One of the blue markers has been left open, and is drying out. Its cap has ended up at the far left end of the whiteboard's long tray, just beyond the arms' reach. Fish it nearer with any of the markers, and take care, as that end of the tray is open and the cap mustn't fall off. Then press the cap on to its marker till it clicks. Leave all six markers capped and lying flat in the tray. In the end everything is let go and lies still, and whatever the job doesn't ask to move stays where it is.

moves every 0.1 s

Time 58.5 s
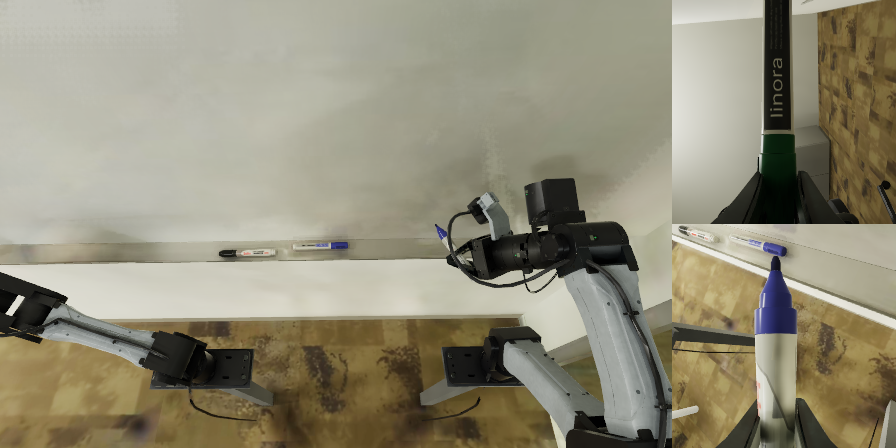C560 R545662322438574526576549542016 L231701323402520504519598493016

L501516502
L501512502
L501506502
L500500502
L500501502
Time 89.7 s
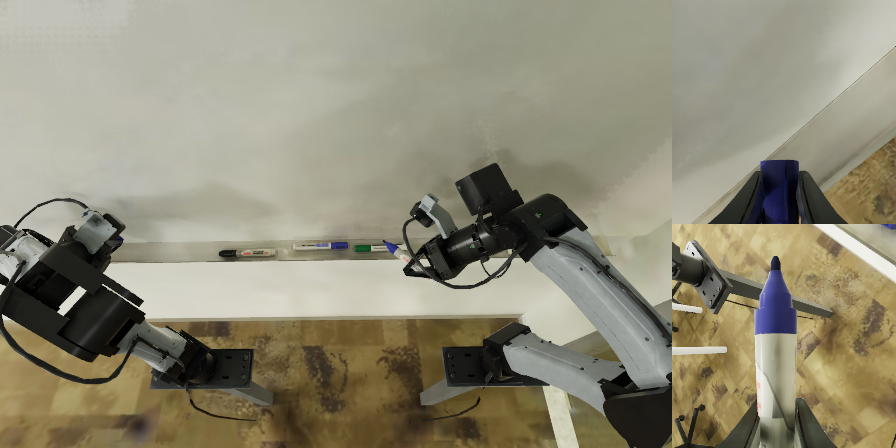C560 R523661316430572495556558559016 L369687347517572567574536443018

R479490501499495505490 L543477498506514499490
R477490500499494505490 L545477497507515499490
R472490498498492505490 L552473496508517500490
R478491500499495505490 L542476497507513499490
R478491500499495505490 L542477496507513498490
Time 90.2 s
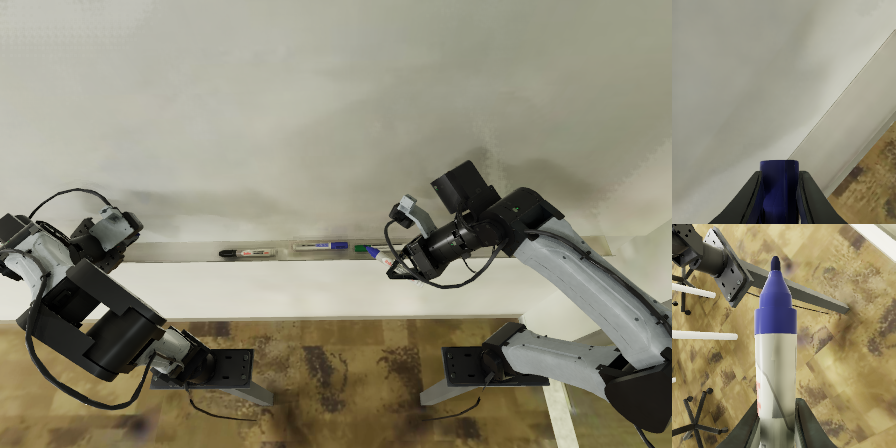C560 R516660314429570487549561562016 L381680346525570567563541434018

R476490499499494505490 L545478494506514498490
R471490497498492506490 L552475493507517499490
R477491499498494505490 L542478494507513498490
R477491499499494505490 L542479492506513498490
R474490498499493505490 L544479491506514498490
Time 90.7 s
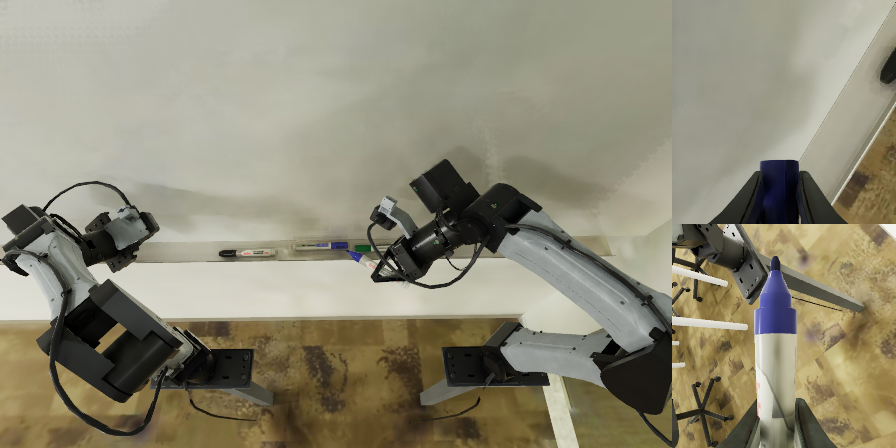C560 R508659312429568479542564565016 L393674345532569565551545427018

R469490496498492506490 L552476490506517499490
R476492498498494505490 L541479491506513498490
R477492498498494505490 L540479490506513497490
R474491497498494506490 L541477489506514497490
R469490495498492506490 L548472487507516499490
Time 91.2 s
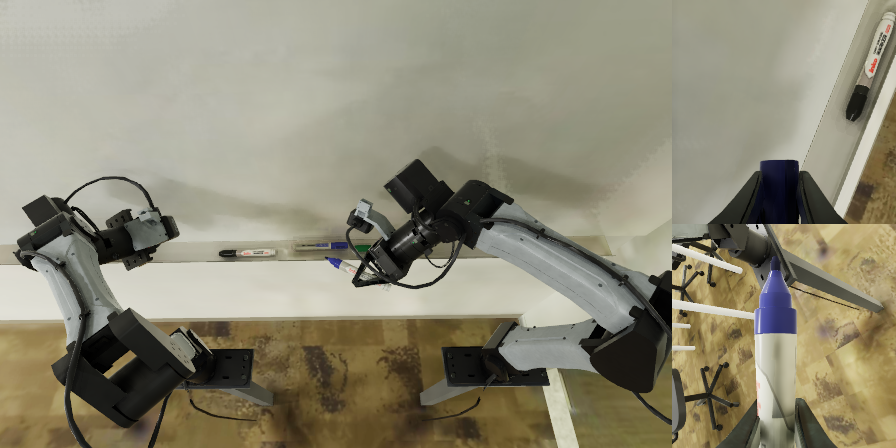C560 R499659310430565470533567567016 L407669343541568561537549421018

R476492496498494505490 L539474489507513498490
R475491497498494506490 L537472488508513498490
R473492495498493506490 L538473487507514498490
R468491494498491506490 L544471485508517499490
R466492493497491506490 L546467481509518499490
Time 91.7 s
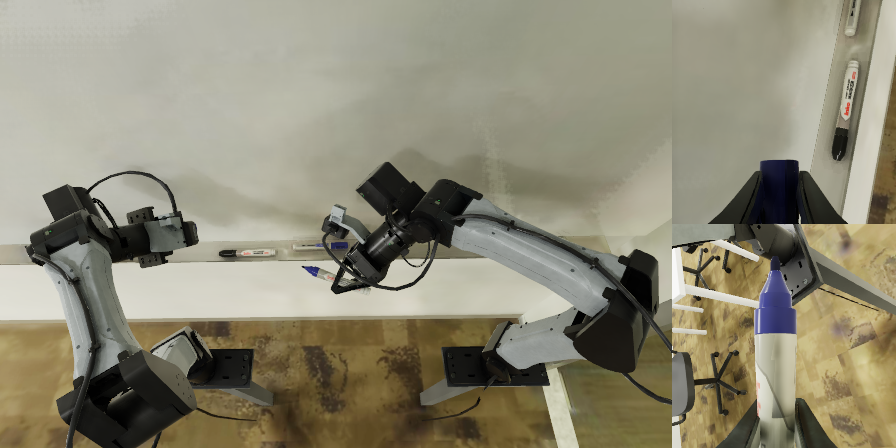C560 R491658307431562462525569567016 L419662340548567557522553418018

R467492493497491506490 L545467479509518499490
R470492492497492506490 L540470479507517498490
R472492494498493506490 L540470477507518498490
R473491495498493506490 L539470475507519498490
R476491497498494506490 L535473477507517498490
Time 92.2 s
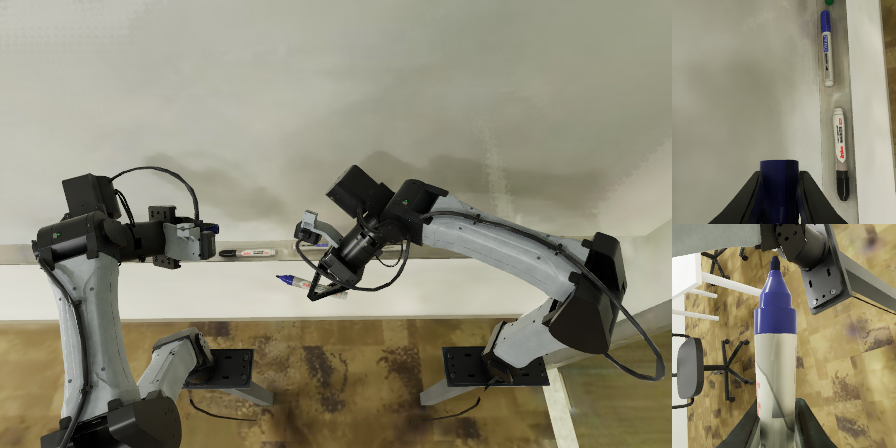C560 R480657303433558453515572568016 L435652333559565548499560420018

R479491500498495505490 L533473474507518498490
R483491502498495504490 L531474474506517498490
R486491502498496504490 L527476476506515498490
R491491503498496503490 L523481475505513498490
R495493503498497502490 L517486475504510498490
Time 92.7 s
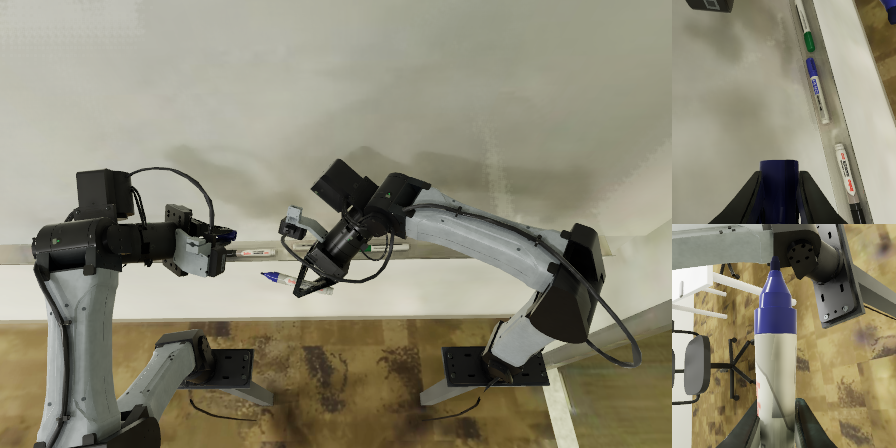C560 R475655304433555450510574567016 L445646326567563540483565426018

R496493505499497502490 L515489477503509498490
R498495504499497501490 L510490483503506498490
R499497503 L507493484503504498490
R500498504 L505496486502502498490
R500498505 L504498484502502498490
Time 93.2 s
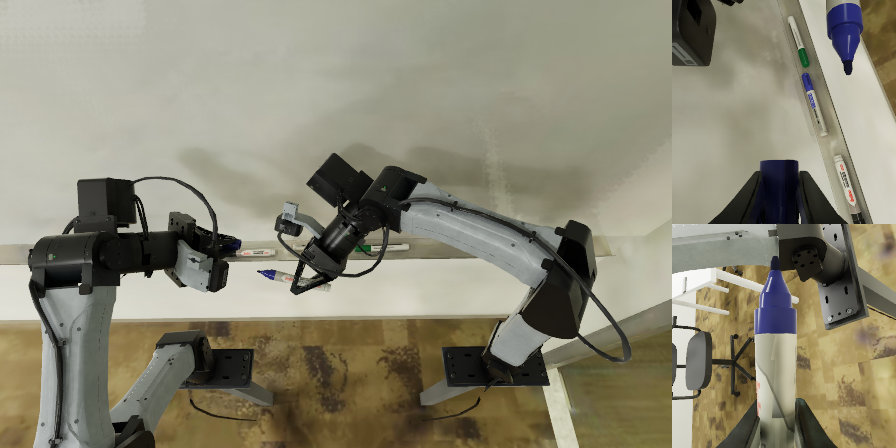C560 R474653305434555448509574567016 L448644321568562539479568429018

R499497505 L504501484501502498490
R499497505 L504503486
R499498505 L504504487
R499498505 L503503487
R499498504 L503502489
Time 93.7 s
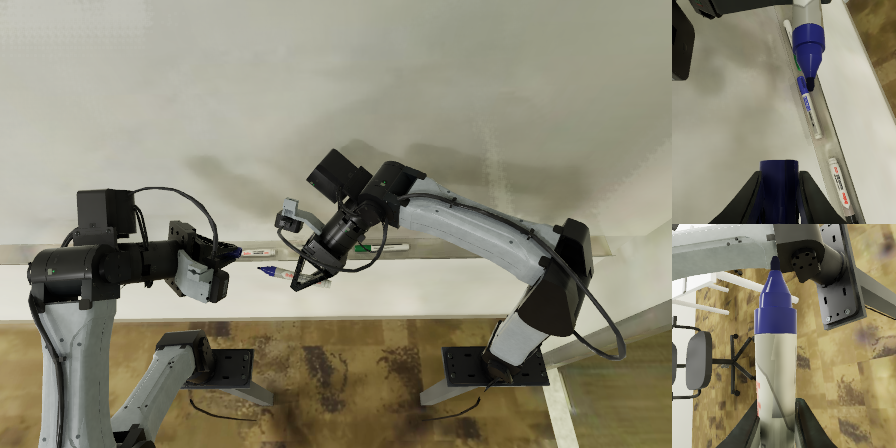C560 R474652306434555448509574567016 L448645318569562539478568430018

R499499503 L503501491
R499499502 L504500493500503498490
R499499502 L504499493501502498490
R499499502 L503499493501502498490
R498499503 L503499494
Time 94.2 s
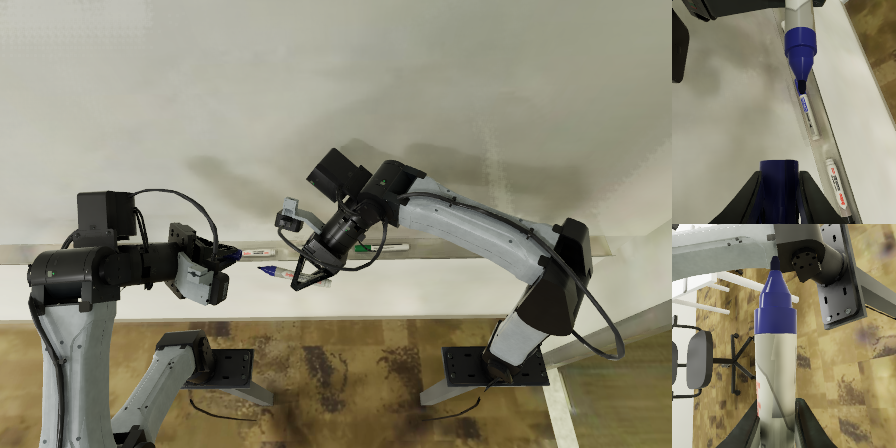C560 R474652306434555448508574567016 L448645318569562538478567429018

R498499502 L503499494
R498499502 L504499494501503498490
R499499502 L504499494501502498490
L504499494501502498490
R499499502 L503499494
R499500502 L503499495
L503499495
L504499494500502498490
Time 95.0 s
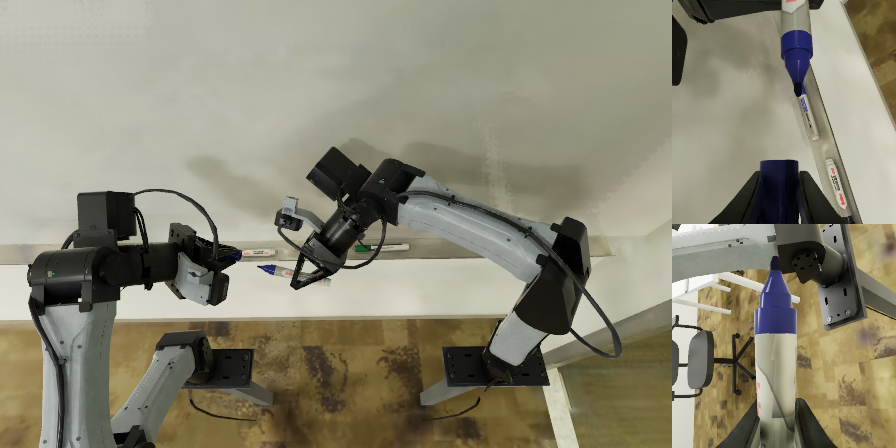C560 R474652307434554448508574567016 L448645318569562538478567429018

L503499494
L503499495
L503499495
L504498494501502498490
L503498495501502498490
L503499495
L503498495
L504498494501502498490
L504498495501502498490
L503499495
L503499495
R499500500 L504499494
R498499501 L505499494501502498490
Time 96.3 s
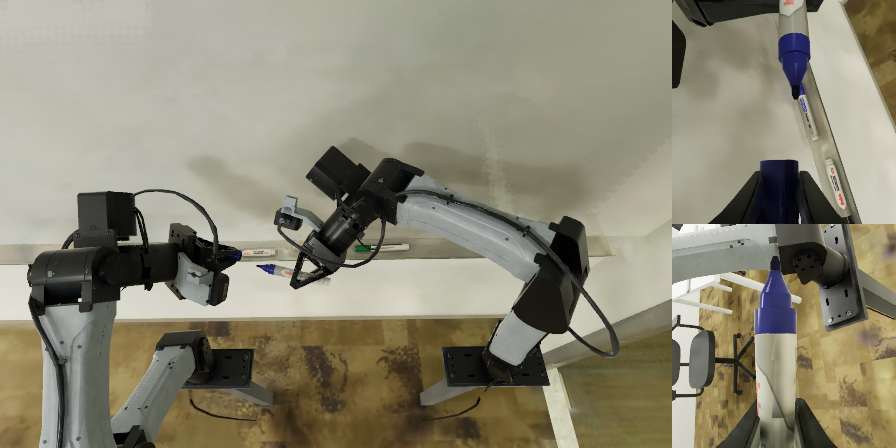C560 R474652307434554447507574566016 L448646317569562538478567429018

R496498502 L507500493
R495498503 L508500492
R495499502 L508500493
R496499501 L506499496
L504498499501499497490
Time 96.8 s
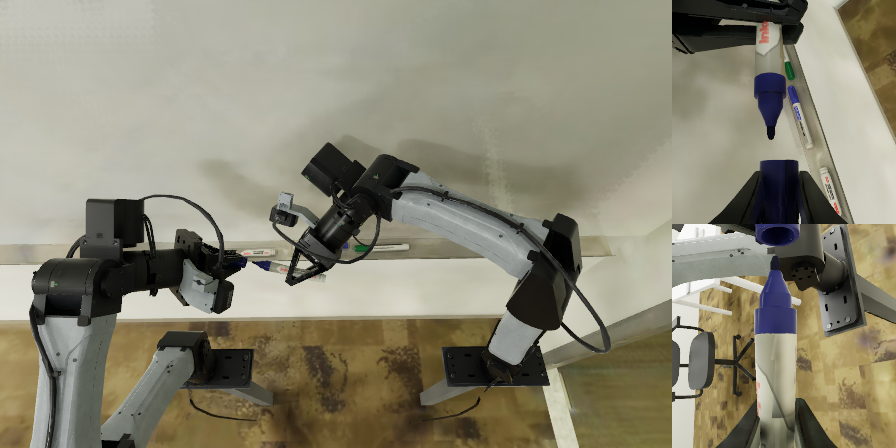C560 R472651308434553447507574567016 L450647315569563536476567429018

L502498500501499497490
L502497500
L503497499
L503497499
L503497499
L503498498
L503498498
L502497498
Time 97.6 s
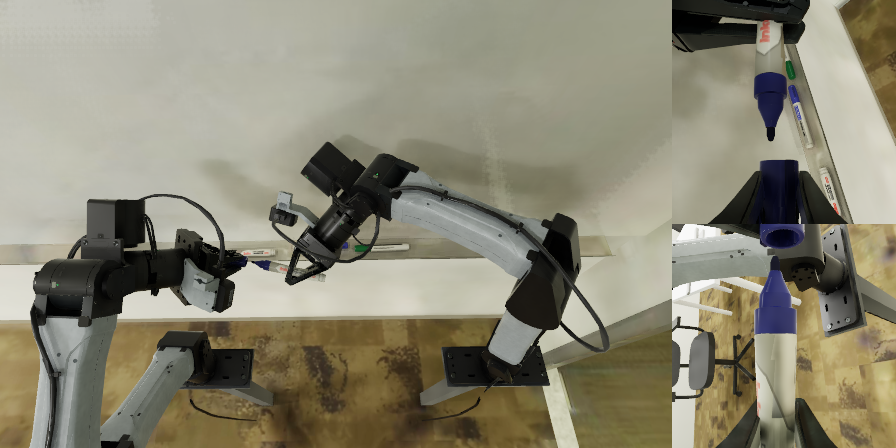C560 R472651308434554447507574567016 L450647315569562536477567429018

L502497498
L503497498
L503497498
L503497498
L502497498
L502497498
L502497497
L503497497
L503497497
L503497498
L502497498
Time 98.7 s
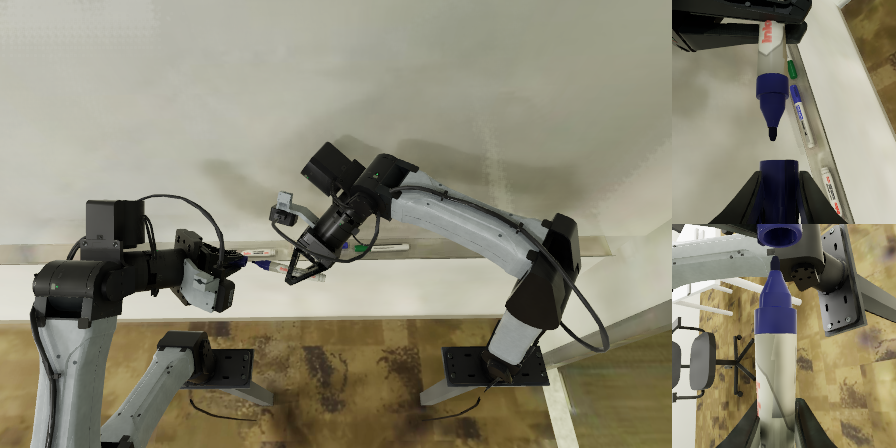C560 R472651308434554447508575566016 L450647315569562537478567429018

L502498498
L502498498
L503498498
L503497498
L503497498
R499501500 L502498498
R498502499 L502498498
R496502500 L502497498
R493501501 L503498497
R490501501 L503497497
R487500502 L502497498
R486499502 L502498498
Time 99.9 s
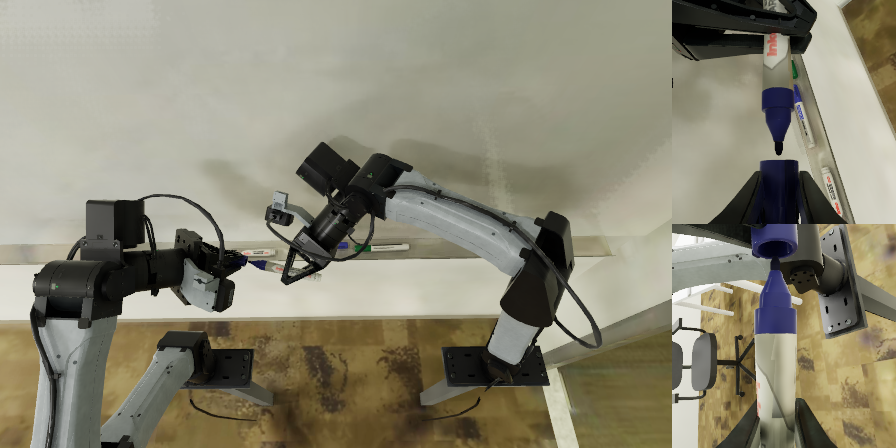C560 R470651309434554447508575565016 L450647315569562537478567429018

R485498503 L502498497
R485498503 L503498497
R484498503 L503498497
R487498503502501502490 L503498496
R487497504503501504490 L504497495500502497490
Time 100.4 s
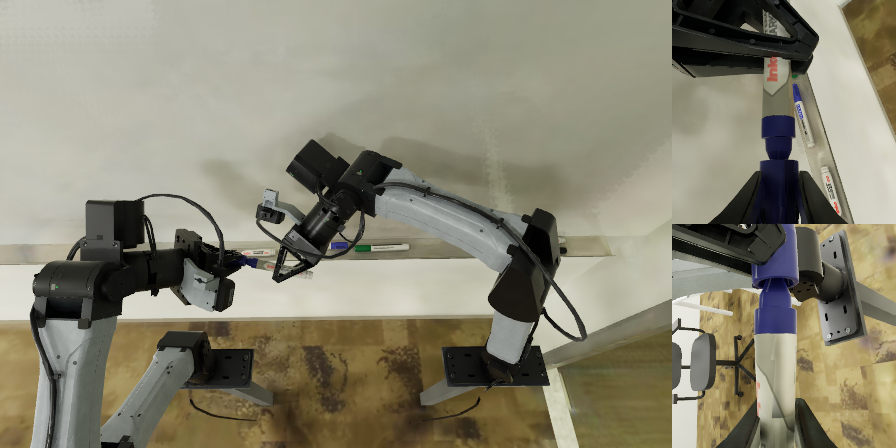C560 R466651310435554447508575566016 L450647315569562537479567429018

R484495506504501506490 L507496492499504495490
R482494508505501507490 L509495490499506494490
R480492509507501508490 L511494489498506493490
R478491511508501510490 L512493487498507492490
R477490512508501511490 L513493486498508491490
R477490513508502511490 L513494485497508491490
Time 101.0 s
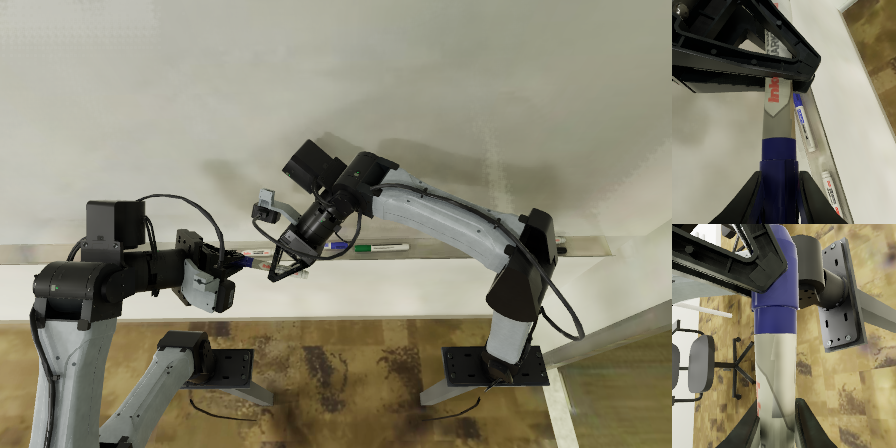C560 R465651310434553447507574567016 L451646315570561536478567429018

R479490514509502511490 L513493484497508491490
R478489514510501512490 L514492484497508490490
R478489514510501512490 L514492484497508490490
R478489514509501512490 L514492484497508490490
R478489514509501512490 L514492484496508490490
R478489514509501512490 L514492484496508490490
R478489514509501512490 L514492484496508490490
R478489514509501512490 L513492484496508490490
R478489514509501512490 L513492484496508490490
R478489514509501512490 L514492484496509490490
R484491511507501509490 L510493488497507492490
R488493508506501507490 L506494491498505494490
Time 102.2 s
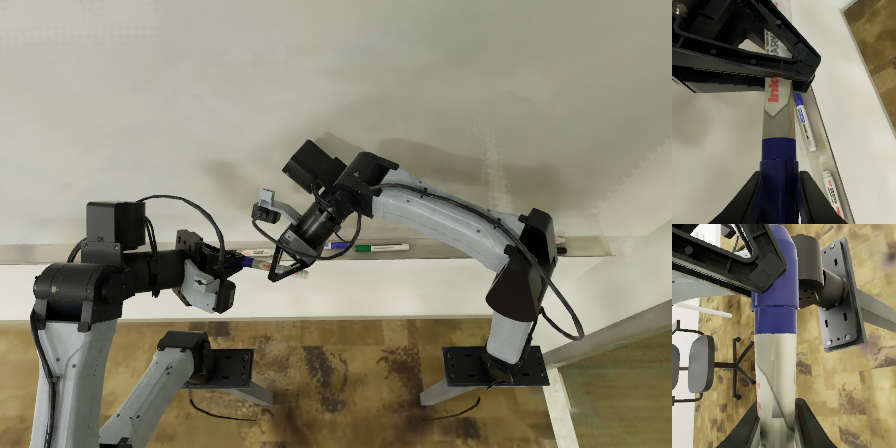C560 R465651310434553447507574567016 L451646315570561537479568430018

R491495506504501506490 L504495493499504495490
R493496504503501504490 L504496494499504496490
R496498502502501502490 L502497495499503498490
R497498501 L502497495498502498490
R499499500501500501490 L501498496499501499490
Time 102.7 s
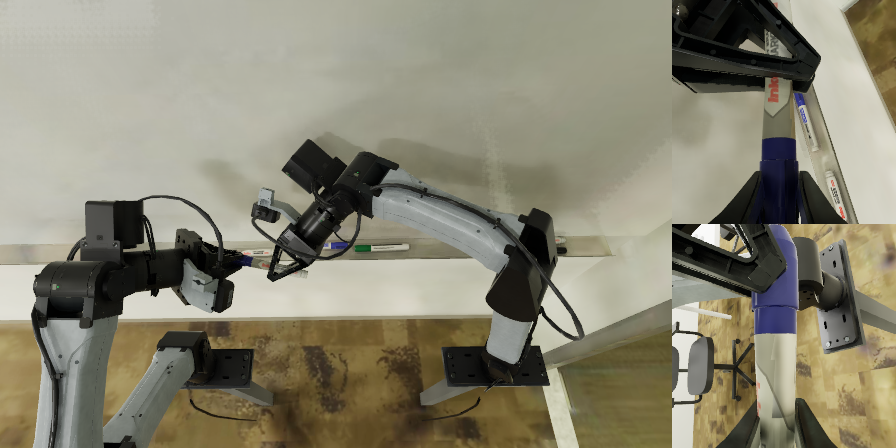C560 R464651310434554448507574567016 L451646315571560537478568430018

R501500498500500500490 L500498497499500500490
R503501497499500499490 L498498499500499501490
R505502496498500498490 L497499501501499502490
R504502496498500498490 L497499500
R504502496 L497499500
R504502496 L497499500
R504502496 L497499500
R504502496 L497499500
R504502496 L497499500
R504502496 L497499500
R504502496 L498499501
R505502497498500498490 L498499501
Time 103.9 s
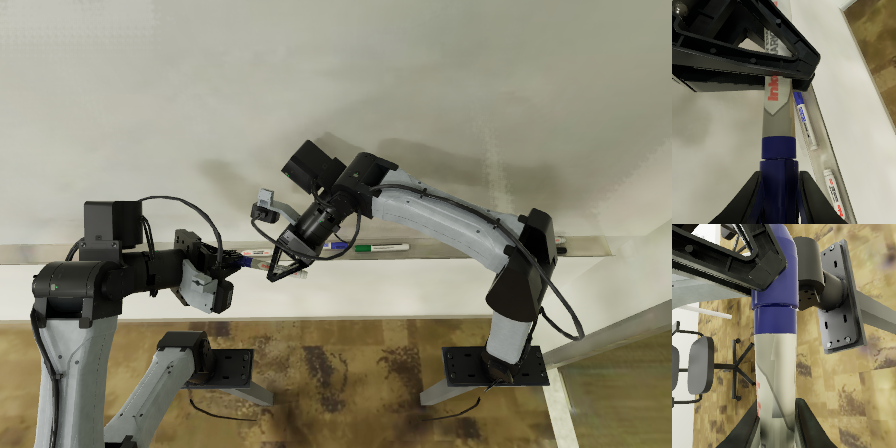C560 R464651310434553447507574567016 L450646315570561537478568430018

R505502497 L499499501
R504501498 L499499501
R504501497 L499498502
R504500498 L499498501
R504500498 L499498501
R504500498 L499498501
R504500497 L499498502
R504500498 L499498502
R504501498 L499499502
R504500498 L499499502
R504501498 L499499502
R504500498 L499499502
R504500498 L499499502
R504500498 L499499501
R504501498 L499499501
R504501498
R502499499500501499490 L501498499500500499490
R500498501501501501490 L504497497499502498490
R497496504503501503490 L506496494498503496490
R494495506504501504490 L509495491498505494490
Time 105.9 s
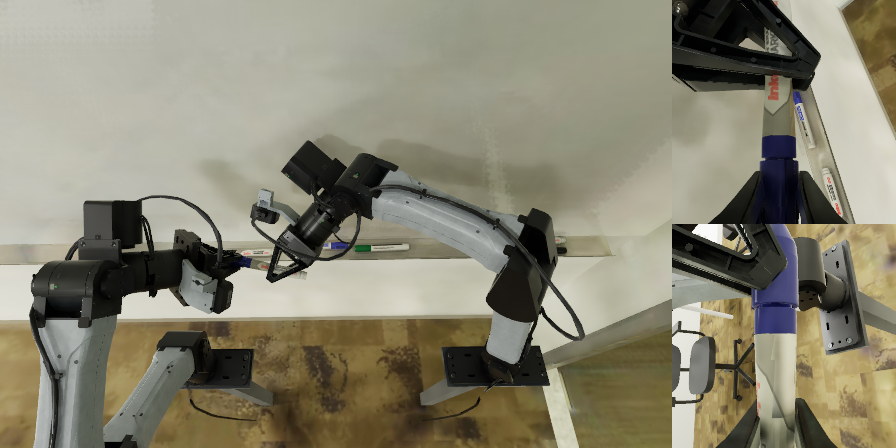C560 R464651310433553447506574566016 L450646315570561537478568430018

R493495506505501504490 L509495491498504494490
R493495506505501505490 L509495491498504494490
R494495506504501504490 L506497495499502496490
R496496505504501503490 L503498497499501497490
R500498503502501501504 L502498499500500498490
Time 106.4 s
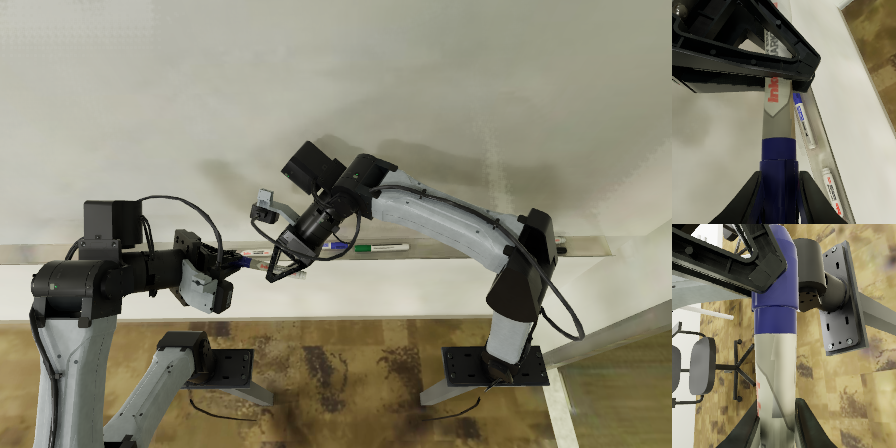C560 R464651310433552447506575566016 L450646315570561537478568430018

R504500500500501498500 L501499500500500499490
R504500500500501498518 L501499499
R503500499500500498518 L502499499
R503499500501500500528 L502498499
R501497502502500502517 L504498498
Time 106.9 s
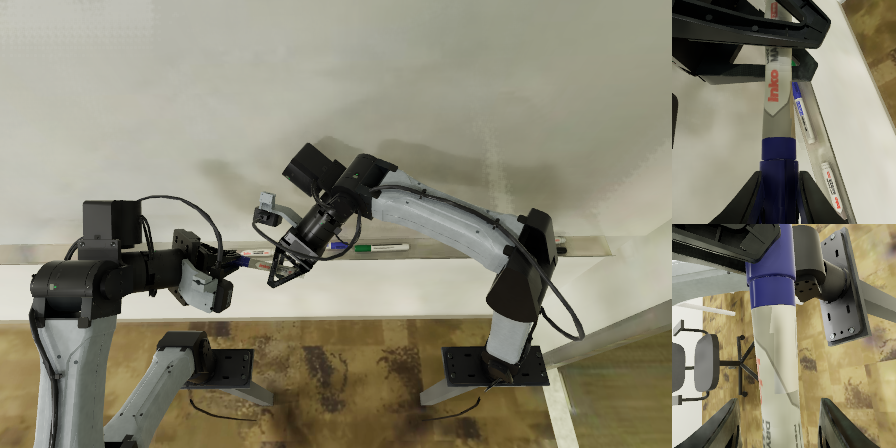C560 R465652309435554446510576564044 L449647315568562538477567430018

R511496501503500503509 L504497497500502497490
R522495499504500503500 L505498497499502497490
R534492497504500504500 L505498497499502497490
R540489498505499506500 L505498497499502497490
R532489498505498506500 L505497497499502496490
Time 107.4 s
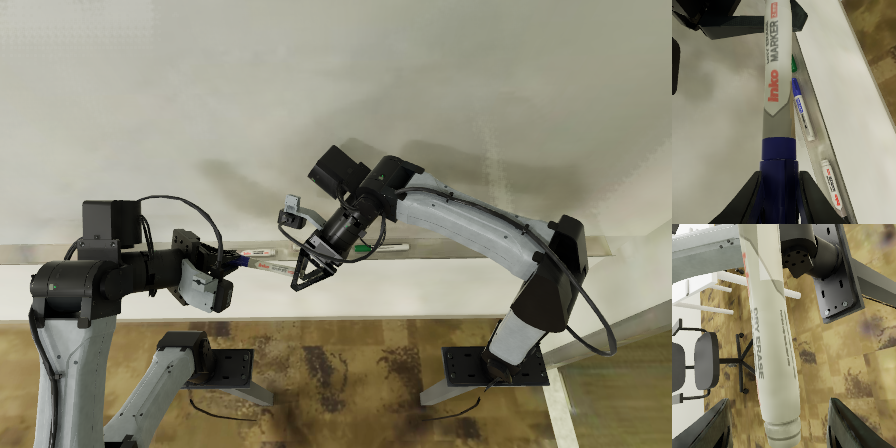C560 R477653308435555448513576564049 L449647316567563538477567430018

R532492499505498505500 L505497497499502496490
R534494499505499504500 L506497497499502496490
R533495499504500503500 L506497497499502496490
R535492504506504501500 L506497497499502496490
R536492508508507498500 L507498498499502496490
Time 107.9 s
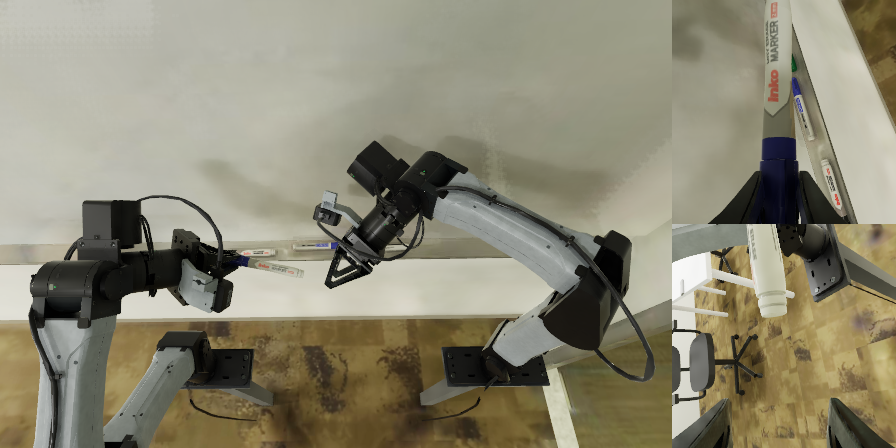C560 R491651309433557452517575564049 L449647316567563539477567430018

R531495510508508497500 L507498498499502496490
R534498513510510494500 L513501504498502496490
R536500515510511492500 L518505508497502496490
R534501516509511492500 L519507510496501496490
R535501516509511492500 L524512518494499496490
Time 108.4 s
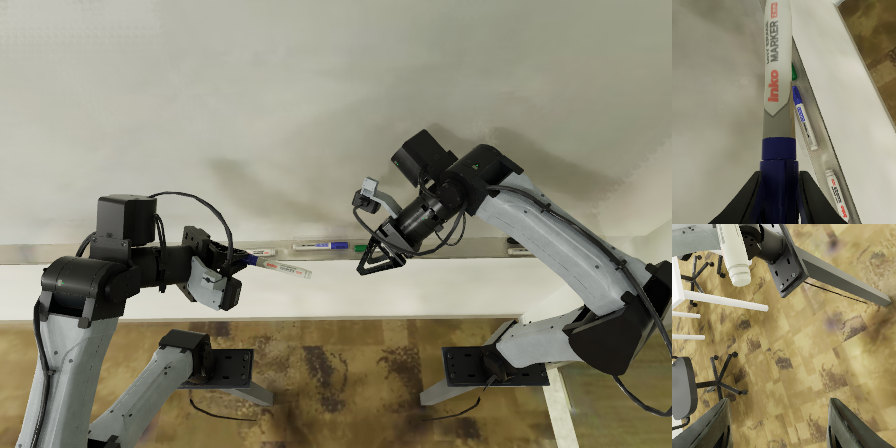C560 R505648314431565467533568566049 L453648317569563536474567431018

R535502514509511491500 L531515524494498496490
R536502515509512491500 L536517526494498496490
R536501514509511491500 L538517527495495496490
R536501514509511491500 L540514526497494496490
R536501515509511491500 L542513524497494495490
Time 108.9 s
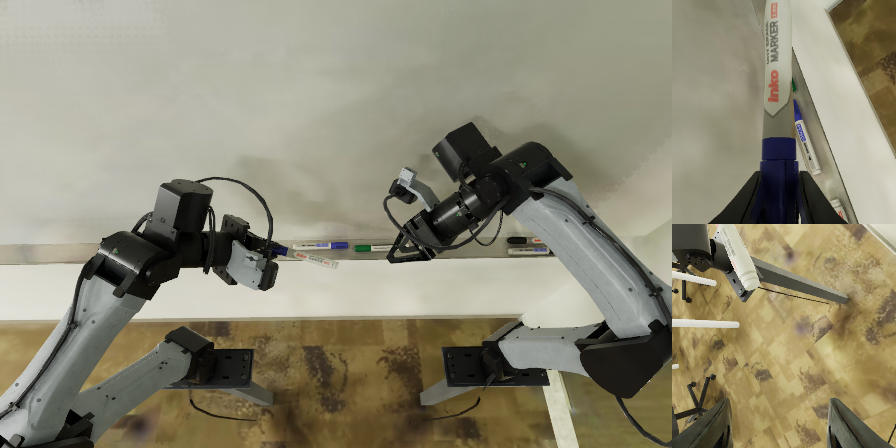C560 R518648319434573484551559562049 L465656325568567530473562426018

R526501512508507493500 L532508519498495495490
R525501512508507493500 L533509517498494495490
R527501513508508492500 L537511514499495495490
R533500516509511491500 L545512511499496495490
R526499513509507493500 L534510510498496495490
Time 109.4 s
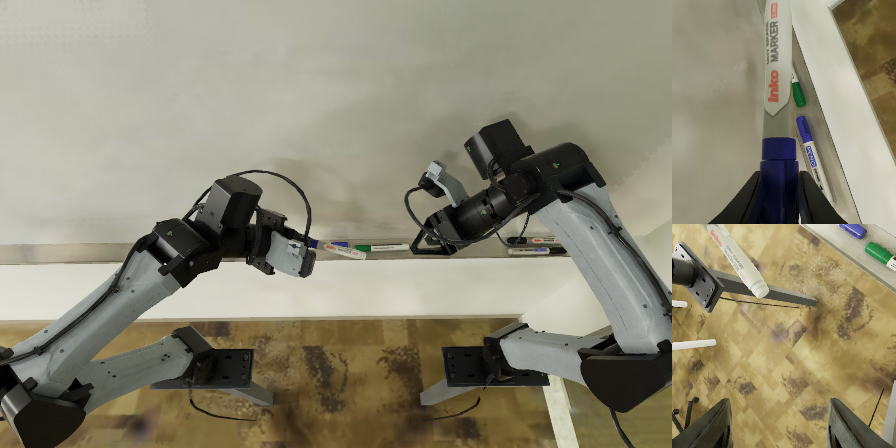C560 R529648323439579497565552556049 L478662331566569531475559423018

R525498512509507493500 L535510511499495494490
R527498514509507492500 L537510510499495494490
R532498517510510491500 L545514509499496495490
R525498514509507492500 L536512506498497495490
R525496513510507492500 L536509506499496494490
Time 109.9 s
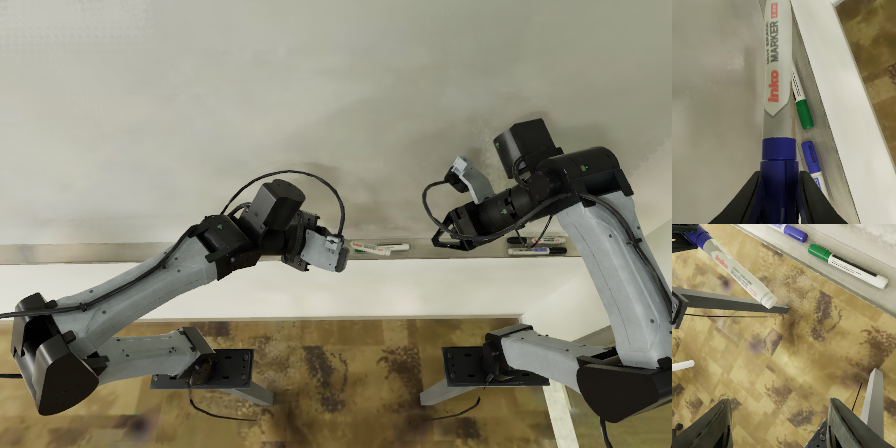C560 R539649326446584509576543549049 L490669336563570533478557421018

R528496514510508491500 L539506506500496493490
R533496517511510490500 L547511505499496493490
R526496514509507492500 L538506505499497493490
R526495514509506491500 L539501507500496492490
R529494514509508491500 L543497507501496490490
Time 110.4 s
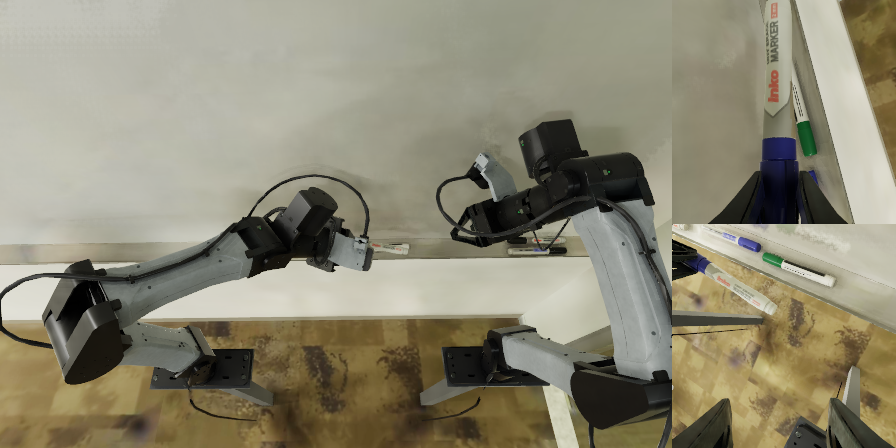C560 R549649329455587520585535540049 L501677339561571535481556419018

R535492516510510490500 L551502506501496490490
R528491513510507491500 L540503503500497492490
R529489513509506490500 L538504504500496492490
R532489513509507490500 L541502505501496491490
R538488514509510489500 L549506504500496490490
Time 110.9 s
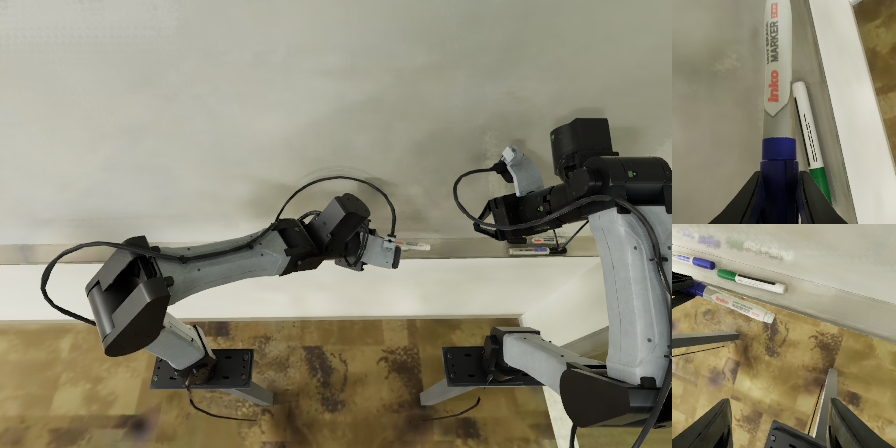C560 R560648332466589531592525528049 L514683342560570538486557419018

R530490512508507490500 L540505501500497491490
R529489511507506490500 L539506501500497491490
R531487511507507489500 L541505502500496491490
R538485511507510489500 L549508503500496490490
R530488510506507490500 L539506500500497491490
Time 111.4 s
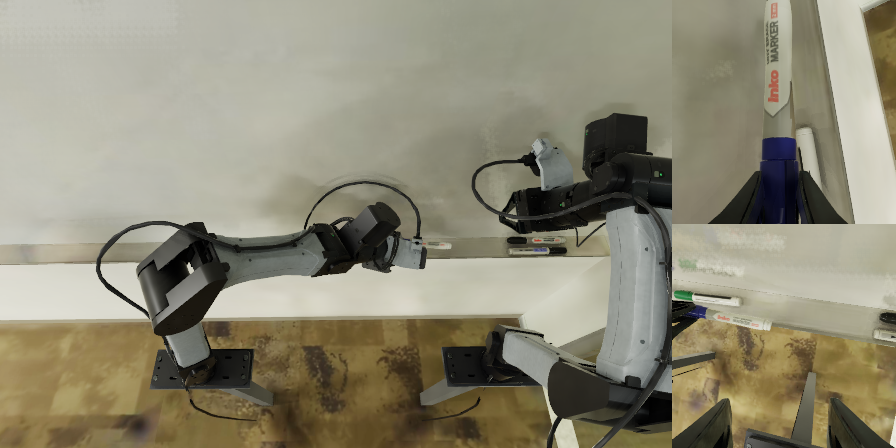C560 R571645334478590539597517516049 L527691345560568541490557419018

R523491510505504491500 L538508499499497491490
R518492509504502492500 L540508500500496491490
R519491510504502493500 L549511500500496490490
R516491510504501494500 L538509497500497492490
R512492509504500494500 L536511497499497492490
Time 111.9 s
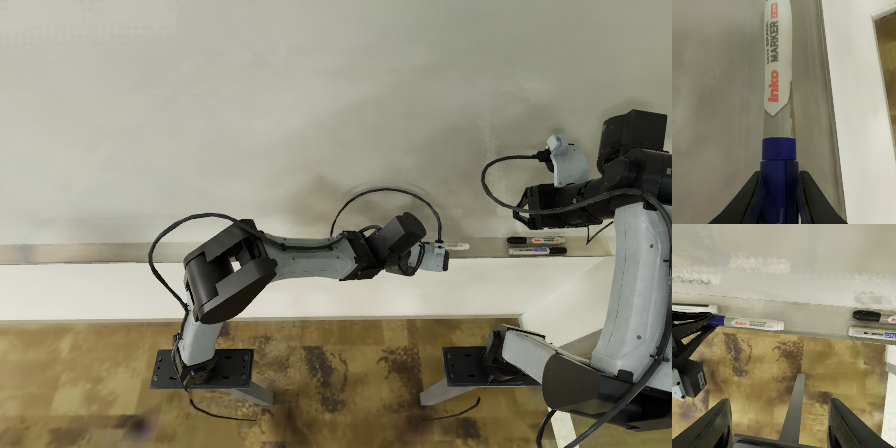C560 R576644335484590541599513511049 L539698346560567544495558419018

R508494508504499495500 L538511499499496491490
R507494508504499495500 L537508500500497491490
R507493508504499496500 L530512499499498492490
R507493508504499496500 L523513499499499494490
R506493508504499496500 L520511503499499493490
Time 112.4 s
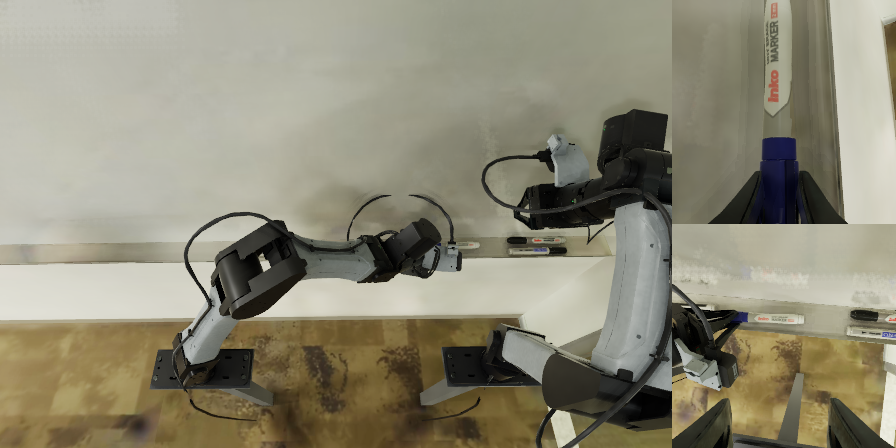C560 R576644335485590541599512510049 L548705349560565547500559419018

R506493508504498496500 L516512505499500493490
R506493508504499496500 L512511505499500494490
R506493508504499496500 L511509504499501494490
R506493508504499496500 L510505503499501494490
R506493508504499496500 L508504501499501495490
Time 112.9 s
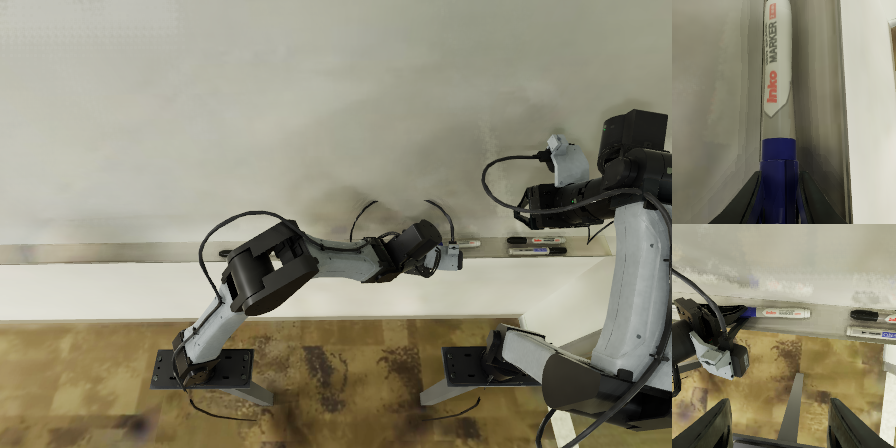C560 R576644335485590541599512511049 L549709352560563548502559420018

R506493508504499496500 L508503498499502496490
R506493508504499496500 L508503496498502496490
R506493508504499496500 L507503496498502496490
R506494507503499496500 L507503496498502497490
R505497507503499497500 L507503495498502497490
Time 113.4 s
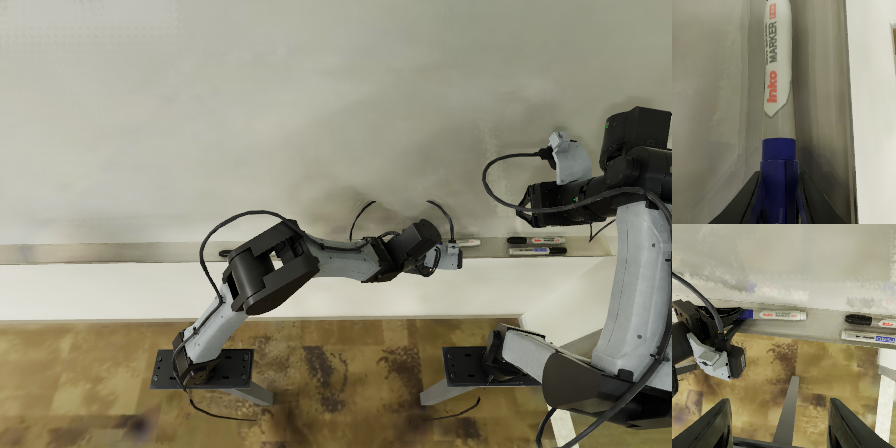C560 R577643336486590542599510511049 L549709352561563549503560420018

R504498505502499498500 L507503495498502497514
R502499504 L507502495498502497500
R502499503 L507503495498502497500
R502499503 L507503495498502497491
R502499503 L506504495498502497490
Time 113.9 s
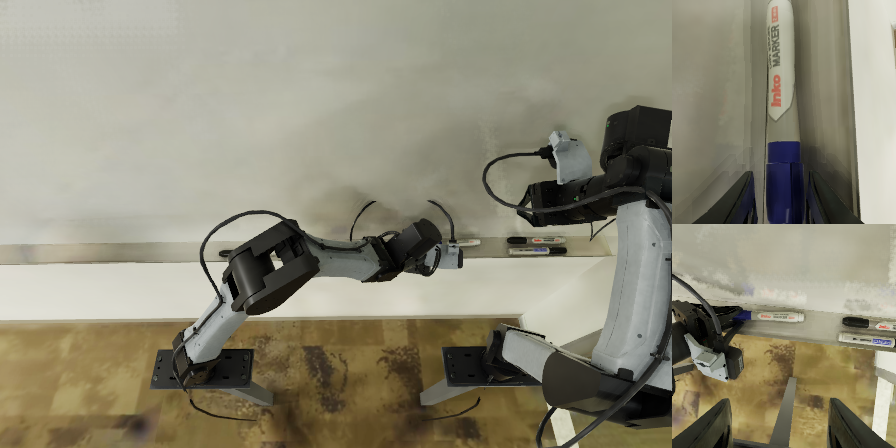C560 R577643336487590542599509512049 L550709352561563549503560420024

R502499503 L506504495498502497494
R502499503 L506504495498502497500
R502499503 L506504494498502497500
R501499503 L506504495498502497500
R501499503 L506503495498502497510
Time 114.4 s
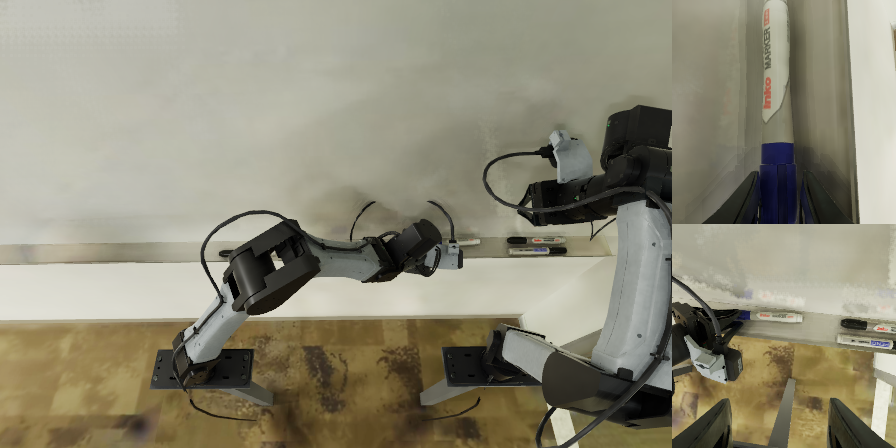C560 R578643337487589543599508512049 L550709352561563549503560420023

R501500502 L505502495498502497510
L505496491499502497506
L504492486498502498500
L504485481498502498500
L503479478498502498500
L502474476498502498500
